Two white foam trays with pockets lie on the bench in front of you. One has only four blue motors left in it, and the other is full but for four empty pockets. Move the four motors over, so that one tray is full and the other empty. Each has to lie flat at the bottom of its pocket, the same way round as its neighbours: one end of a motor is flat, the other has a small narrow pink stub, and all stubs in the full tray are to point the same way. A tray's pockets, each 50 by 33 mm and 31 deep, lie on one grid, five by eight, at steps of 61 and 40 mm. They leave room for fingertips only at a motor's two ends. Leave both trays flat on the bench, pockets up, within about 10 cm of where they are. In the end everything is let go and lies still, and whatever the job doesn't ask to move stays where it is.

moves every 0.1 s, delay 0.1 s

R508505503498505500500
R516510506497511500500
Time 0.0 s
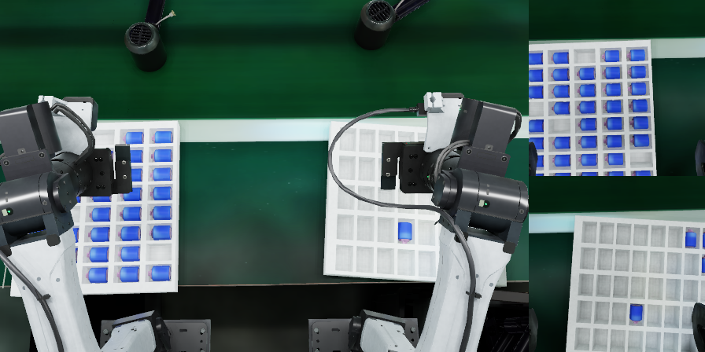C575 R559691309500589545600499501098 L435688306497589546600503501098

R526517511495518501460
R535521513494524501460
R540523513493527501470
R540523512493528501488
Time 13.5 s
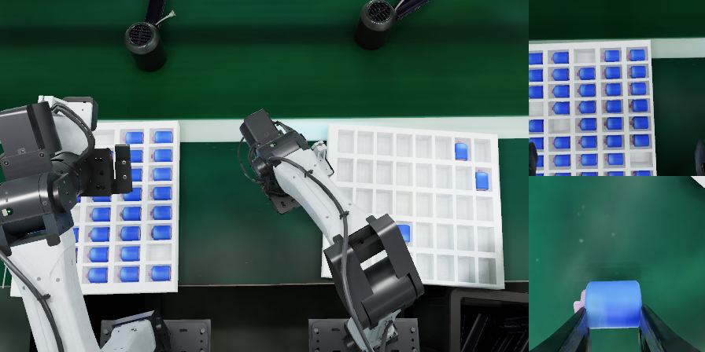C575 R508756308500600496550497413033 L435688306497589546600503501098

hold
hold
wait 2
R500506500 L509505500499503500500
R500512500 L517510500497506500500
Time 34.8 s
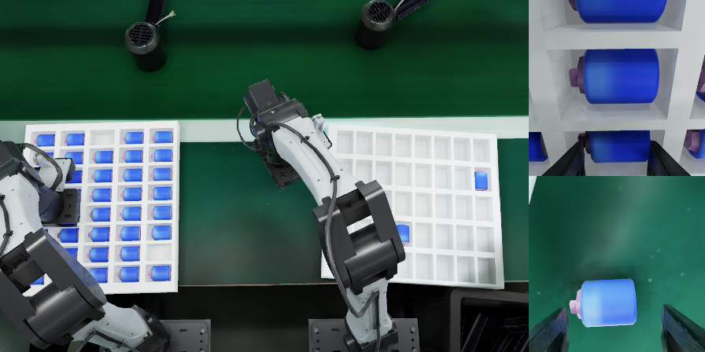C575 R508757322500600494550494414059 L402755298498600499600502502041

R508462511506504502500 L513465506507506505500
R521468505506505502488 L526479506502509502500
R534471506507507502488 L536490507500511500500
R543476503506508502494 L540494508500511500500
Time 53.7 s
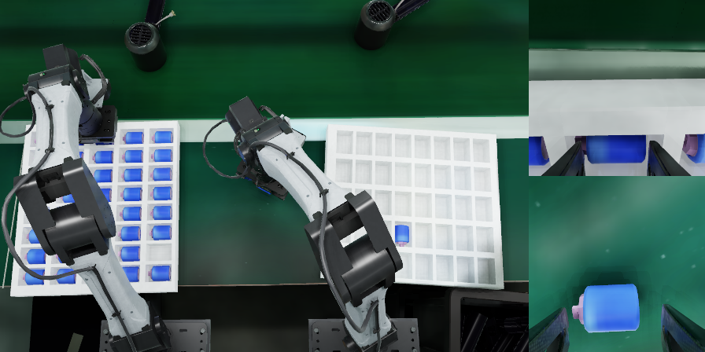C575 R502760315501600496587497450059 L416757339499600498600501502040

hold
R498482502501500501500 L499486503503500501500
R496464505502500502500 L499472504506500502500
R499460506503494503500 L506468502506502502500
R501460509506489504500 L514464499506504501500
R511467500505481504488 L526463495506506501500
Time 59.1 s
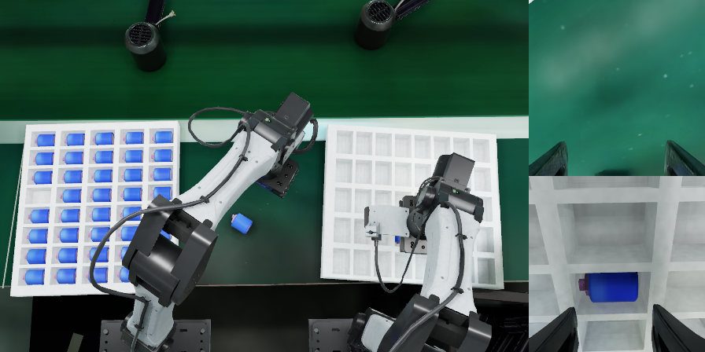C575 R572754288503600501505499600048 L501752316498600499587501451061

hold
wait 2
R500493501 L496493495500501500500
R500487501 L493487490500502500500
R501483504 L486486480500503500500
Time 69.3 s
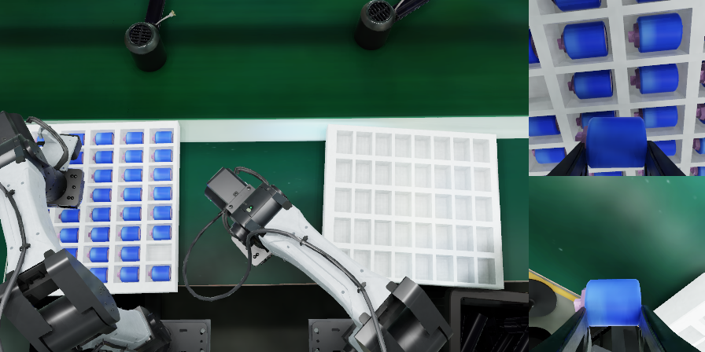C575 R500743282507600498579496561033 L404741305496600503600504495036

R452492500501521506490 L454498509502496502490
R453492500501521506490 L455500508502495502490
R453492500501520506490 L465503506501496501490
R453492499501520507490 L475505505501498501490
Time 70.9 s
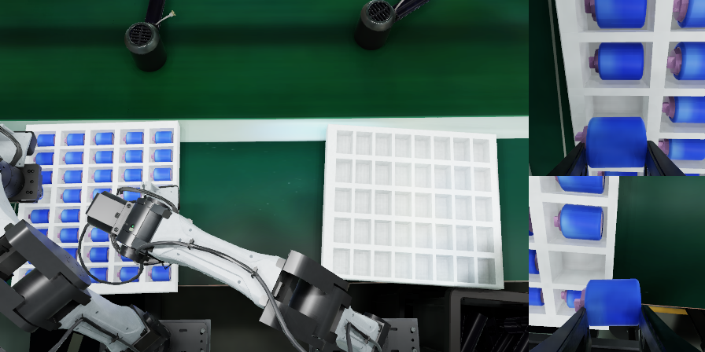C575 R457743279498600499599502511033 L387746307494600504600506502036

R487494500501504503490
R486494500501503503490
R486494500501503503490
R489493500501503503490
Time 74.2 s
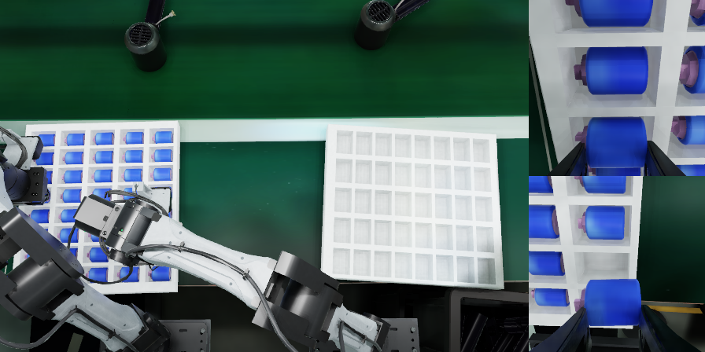C575 R452743279495600500600505506033 L387755307499600500600501502036

L499509500498500499490
L499509500
L499506500
L499502500
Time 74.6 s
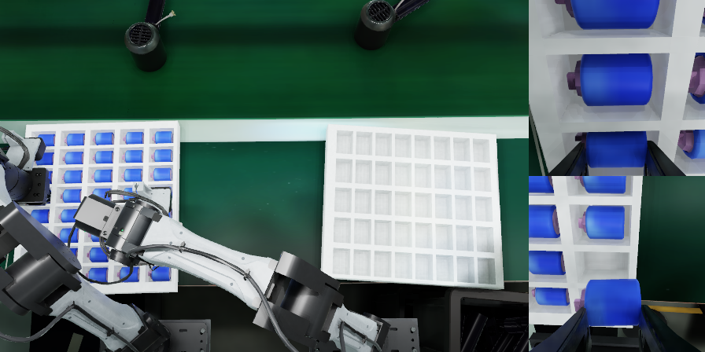C575 R452743279495600500600505506033 L387757308501600499600499502036

hold
hold
hold
R497504500500501500490 L499500500499500501514
R495507500500503500490 L499500500499500501506
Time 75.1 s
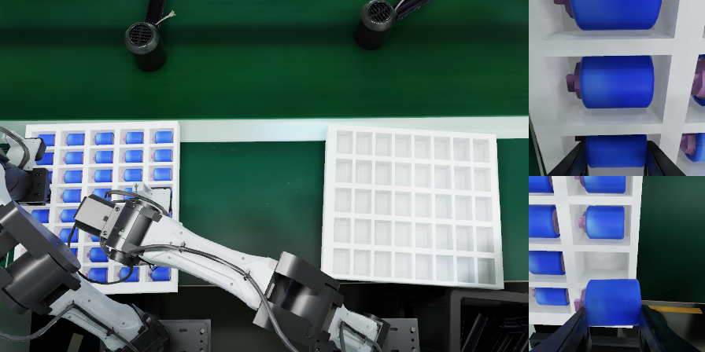C575 R452743279495600500600505506033 L387757308500600498600500502039

R494508499500504500490 L499486501502500502500
R491508498500504500490 L499473502505500504500
R491514499 L498464501505500504500
R492520500 L498455499504500504500
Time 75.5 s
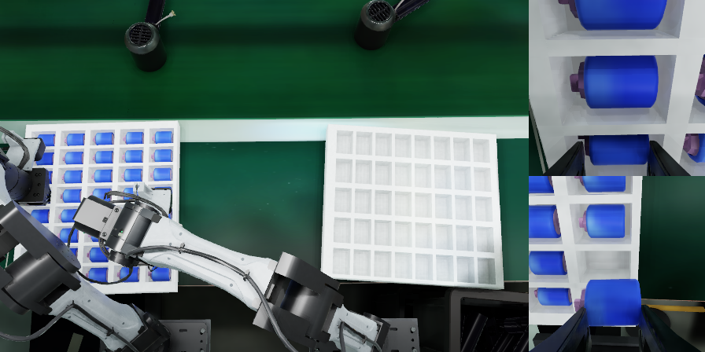C575 R451742278494600500600506503033 L386757308500600498600500502040

R495520500 L498445490504500504500
R499519499499501497490 L497440485505500504500
R498516499499501497490 L492451481506500504530
R497514500 L493464477505501503530
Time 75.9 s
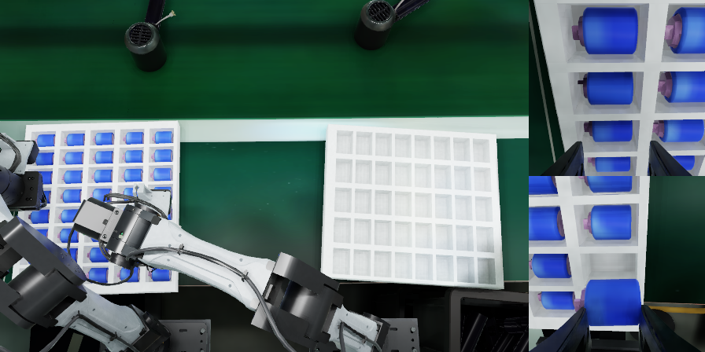C575 R451744278493600500600507503033 L388745300501600496600500504057

R497514500 L495473483504502503514
R497514500 L499480483503503502500
R497513500 L502487481502502501500
R498509500 L502489480
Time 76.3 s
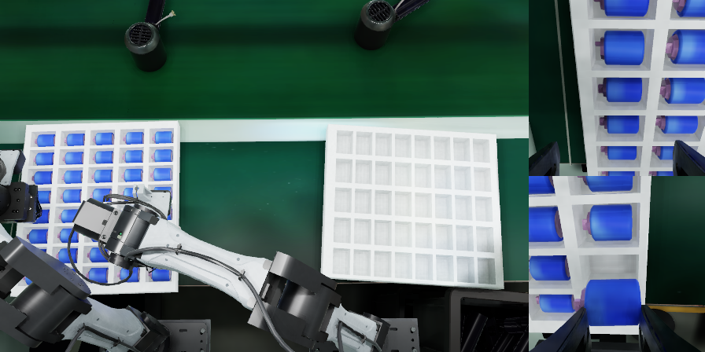C575 R451747278495600500600505502033 L386741294499600498600501504071

R499503501 L503488483502502501500
L503487487502502501500
L503489491
L502490492
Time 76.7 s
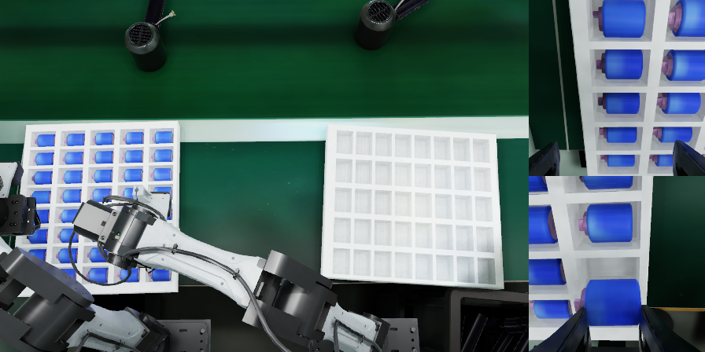C575 R450748278496600499600504502033 L386740290500600497600500504071

L503490491
L503490490
L503489490
L502490492
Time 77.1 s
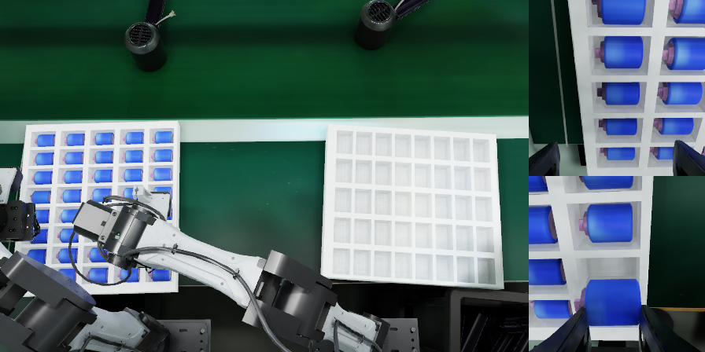C575 R450748278496600499600504502033 L386740287500600497600500504071

L502491496
L502491498
L503491499
L503491499
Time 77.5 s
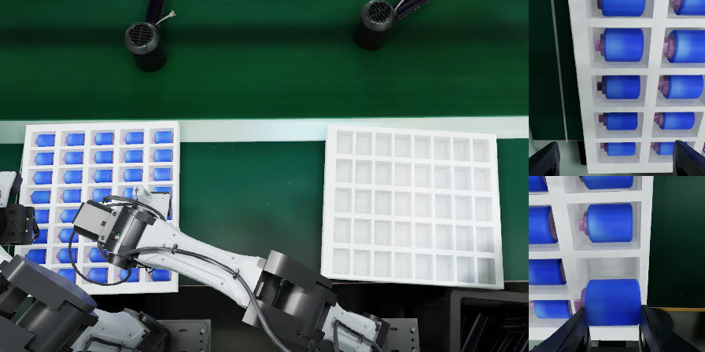C575 R450748278496600499600504502033 L386740286500600497600500503071

L502491499
L502492500
L502496500
L502499500
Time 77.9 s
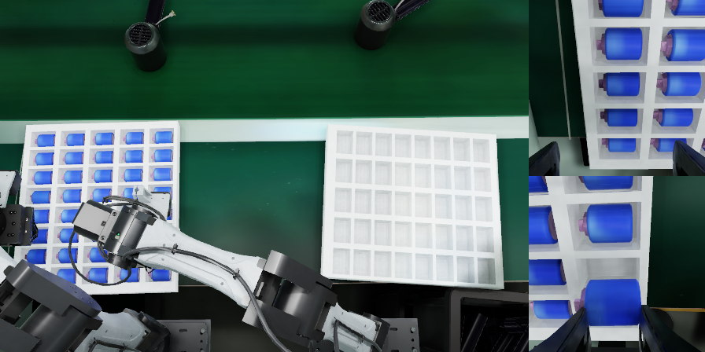C575 R450748278496600500600504502033 L386737286498600499600502503071

hold
hold
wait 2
R499503501
R499506501499499499490
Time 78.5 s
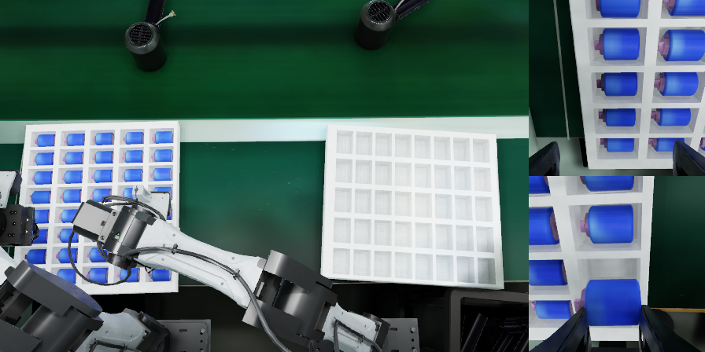C575 R450748278495600500600505502033 L387737286499600499600501503071

R499509501
R500510501499498498490
R500509500
R500506500
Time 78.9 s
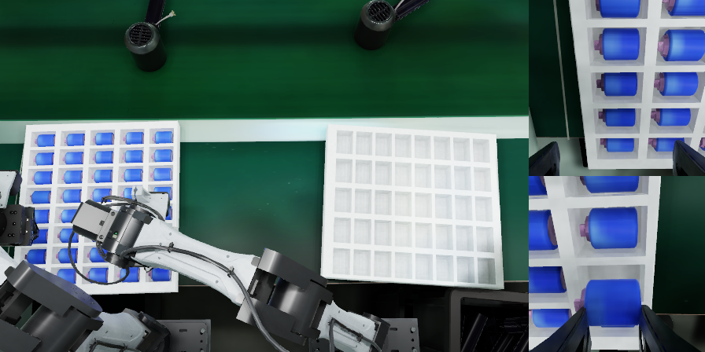C575 R449751278497600499600503502033 L387737286499600499600501503071

R501507500
R502509500499498498490
R503511499498498497490
R504513498498498496490
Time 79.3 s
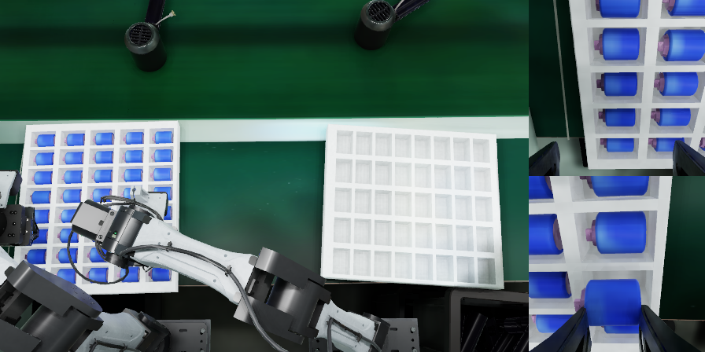C575 R449753279497600499600503502033 L387737286499600499600501503071

R503511499498498497490
R502507499
R502507499
R501507499
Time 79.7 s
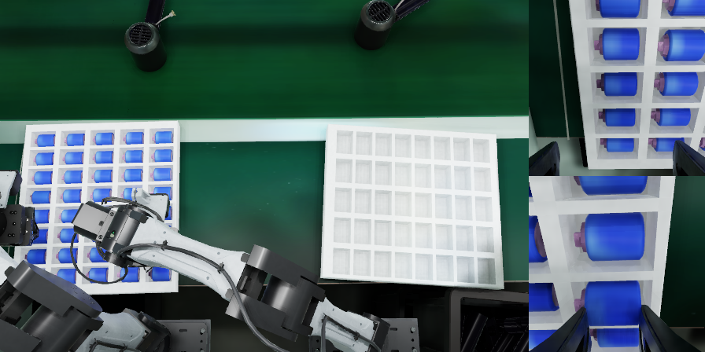C575 R449755279499600498600501502033 L387737286499600499600501503071

R501509499499498498490
R503512498498498497490
R503513499498498497490
R502508500
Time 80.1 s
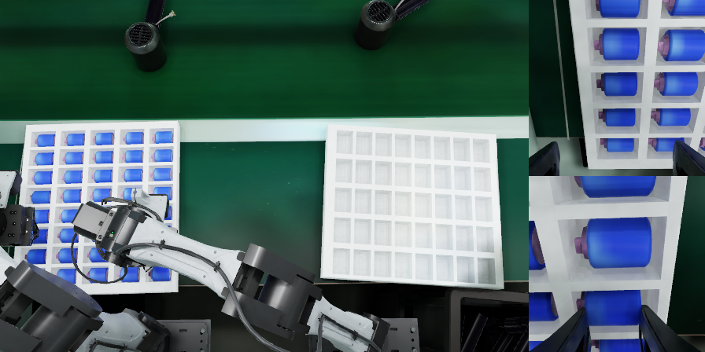C575 R449758279500600498600500503033 L387737286499600499600501503071

R501504499
R501503499
R501503499
R501502499
R501502499
R501503499
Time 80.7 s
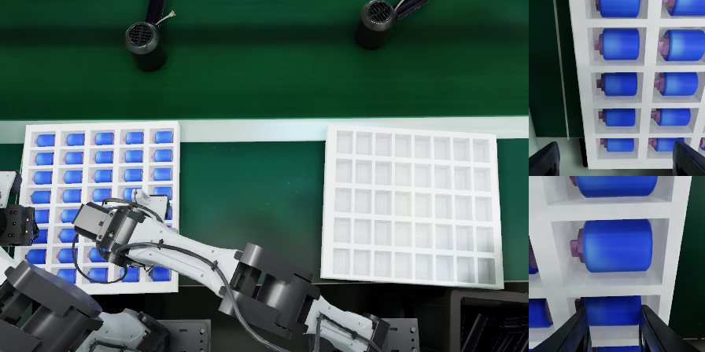C575 R449759279501600498600500503033 L387737286499600499600501503071

R501503499
R501502499
R501502499
R501502499
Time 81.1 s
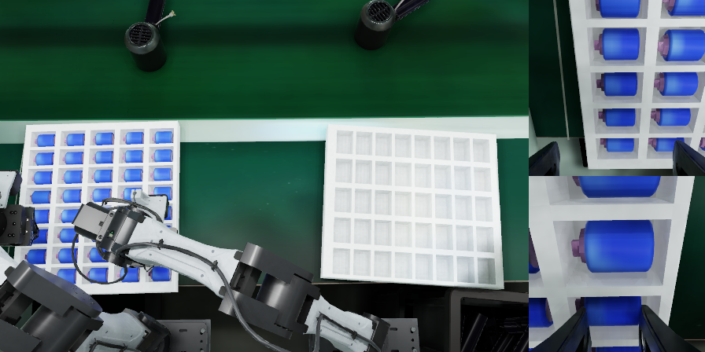C575 R449759279501600498600500504033 L387737286499600499600501503071

R501502498
R501502498
R501502499
R501502499
R501502499
R501502498
R501502498
R501502499
R502502499
R501502499
R501502499
R502502499
R502502499500501499514
R502502500500501499509
hold
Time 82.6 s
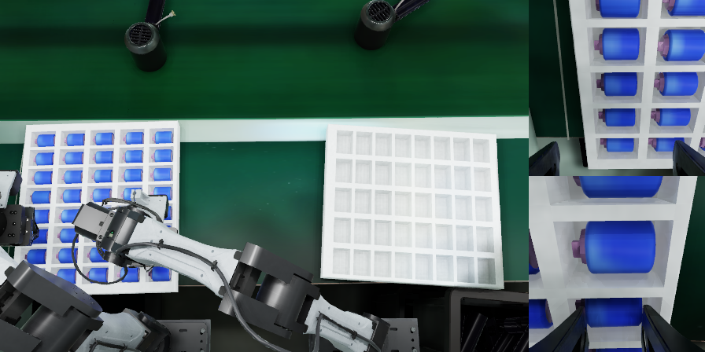C575 R449759279501600498600499505040 L387737286499600499600501503071

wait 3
R499487500501500503500
R498474500502500505500
R499466500502500504500
R499458500501500503500
R497447501501501502500
R495440503501500501500
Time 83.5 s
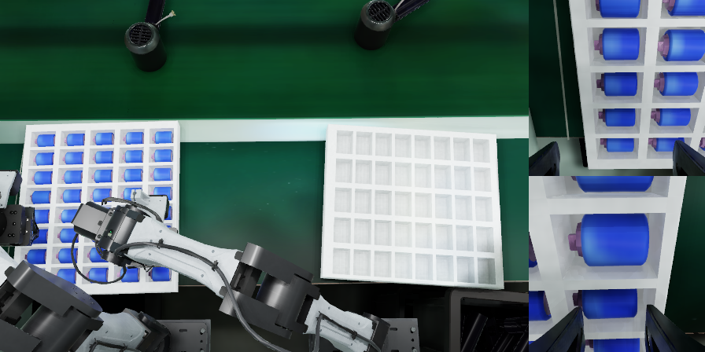C575 R451754278505600495600496505040 L387737286499600499600501503071

R490447505503500504530
R491461505502500503530
R497478503501501501514
R497486503
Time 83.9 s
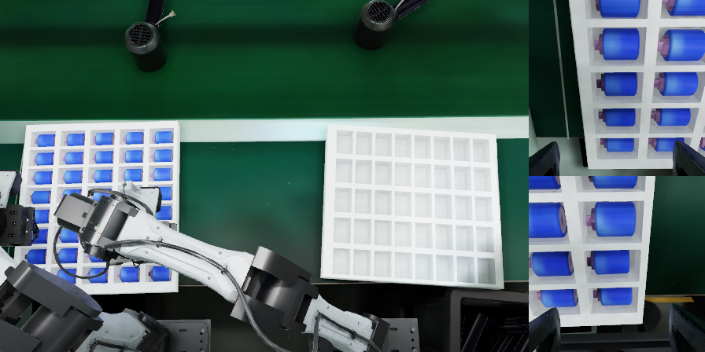C575 R449743278504600496600497505070 L387737286499600499600501503071

R498488502
R498487502502500503500
R498487502502500503500
R499487501
R498487501502500502500
R499488501
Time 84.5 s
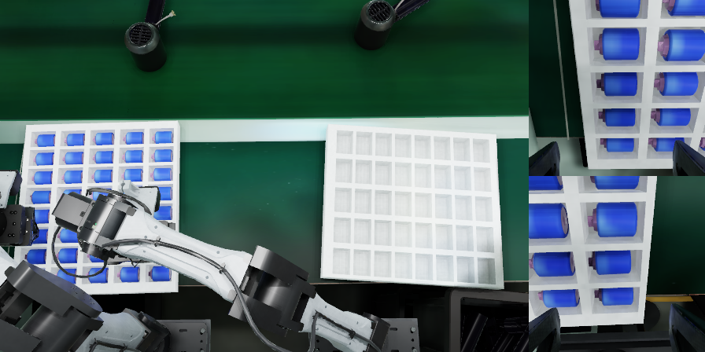C575 R448742279503600496600497505070 L387737286499600499600501503071

R499490502
R500493501
R500494501
R500494501
